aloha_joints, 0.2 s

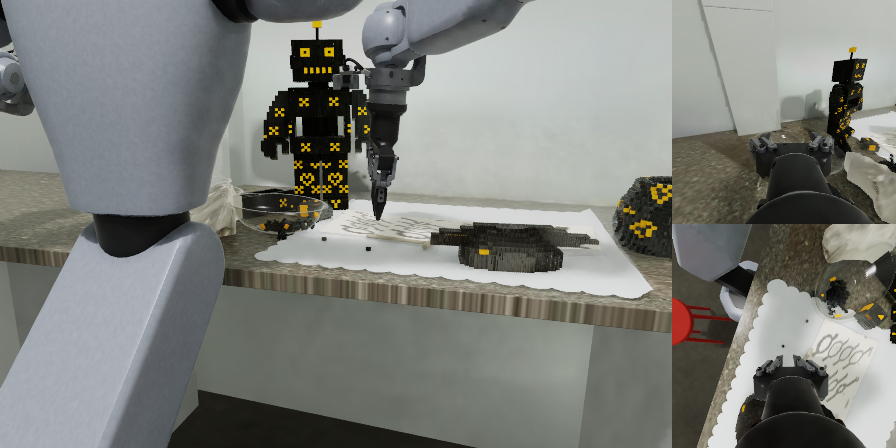R joints -134 -8 90 132 2 -29 -75, 279 -269 71, 4 7 -100, 94 34 6, 25. L joints 100 -62 -73 -135 -40 35 22, 416 330 221, 92 -26 -29, -27 -96 -1, 90. Camera -607 -448 270, 93 27 -24, 28 -96 0
[1.747, -1.074, -1.274, -2.363, -0.694, 0.605, 0.389, 1.00, -2.334, -0.146, 1.566, 2.305, 0.041, -0.500, -1.302, 0.28]

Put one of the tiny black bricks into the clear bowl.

[1.747, -1.074, -1.274, -2.363, -0.694, 0.605, 0.389, 1.00, -2.360, -0.213, 1.542, 2.302, 0.008, -0.516, -1.299, 0.26]
